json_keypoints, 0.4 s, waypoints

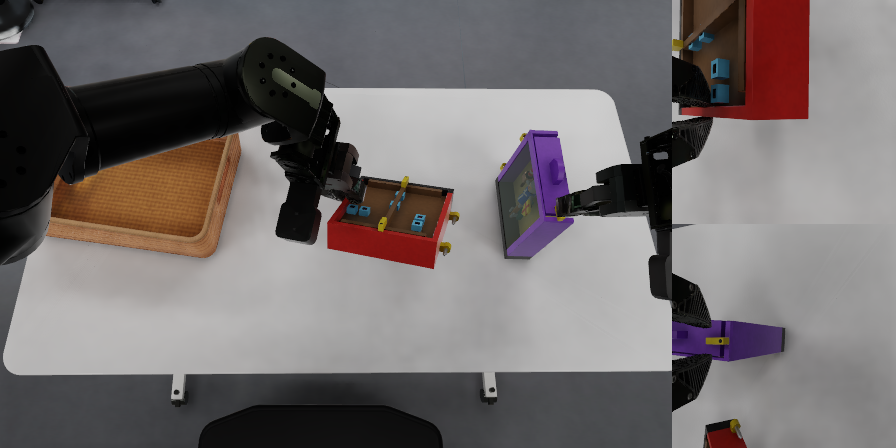R 446 -362 233, 26 3 -97, -6 100 1, 25. L 505 -33 134, 11 -25 -96, 24 94 -22, 9. Camera 146 -6 872, 39 -1 -92, 2 -100 2
{"right": {"points": [415.5, -365.5, 348.8, 447.7, -384.9, 232.6, 445.1, -339.7, 233.1]}, "left": {"points": [491.9, -2.6, 249.7, 508.9, -19.5, 131.3, 501.8, -46.9, 137.7]}}

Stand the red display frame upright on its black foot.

{"right": {"points": [415.7, -365.5, 348.9, 447.8, -385.2, 232.7, 445.3, -339.6, 233.2]}, "left": {"points": [465.4, -20.1, 250.5, 435.3, -37.0, 135.1, 437.0, -56.5, 139.3]}}
